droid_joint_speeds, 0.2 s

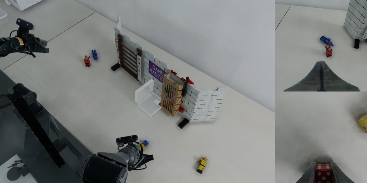R joints 22 79 -13 25 20 -56, 147 -210 13, 15 21 -97, 82 -58 0, 19. L joints 10 31 -42 5 52 -6, 185 352 289, 78 23 -58, 28 -96 0, 0. Camera -108 -512 1010, 43 43 -79, 70 -71 -1

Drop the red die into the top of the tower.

[-0.01, 0.00, -0.01, -0.03, 0.01, 0.05, 1.00, 0.00, 0.00, 0.00, 0.00, 0.00, 0.00, 1.00]
